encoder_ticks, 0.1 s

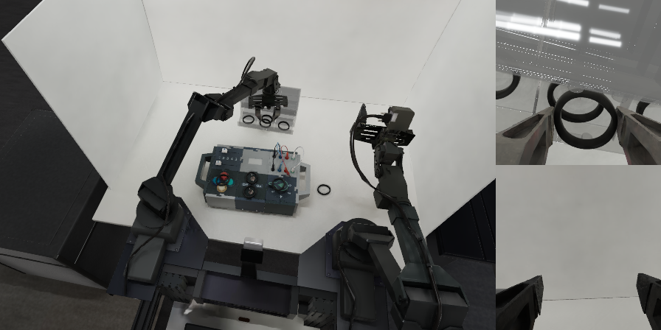R joints 1 -55 67 1 -12 1, 293 -285 373, 100 4 -3, 4 -100 -6, 67. L joints -28 52 -38 0 76 -37, 498 29 77, 0 -1 -100, 14 -99 1, 43. Camera -340 -30 976, 55 9 -83, 16 -99 0
2063,1427,2815,2063,1913,2064,67,1728,2634,1617,2045,2909,1628,43

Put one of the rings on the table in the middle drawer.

2063,1427,2815,2063,1913,2064,67,1730,2641,1623,2044,2904,1630,24
